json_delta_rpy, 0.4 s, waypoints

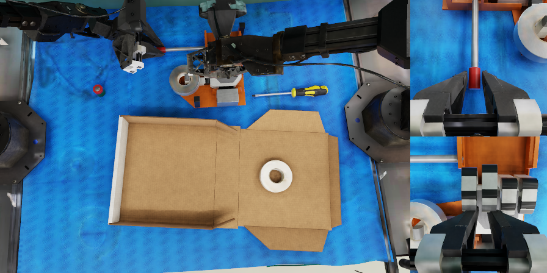R 150 -61 50, 30 -1 -95, 0 -100 1, 9. L 217 87 29, 0 -71 -70, -100 -1 1, 13. Camera -170 -7 771, 20 -1 -98, -6 -100 0

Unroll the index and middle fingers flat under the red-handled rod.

{"right": {"position": {"x": 19.8, "y": 3.1, "z": 6.5}, "rotation": {"roll": 0.6, "pitch": -0.1, "yaw": -0.4}, "grip": 0.16}, "left": {"position": {"x": -0.3, "y": 0.1, "z": 0.0}, "grip": 0.00}}
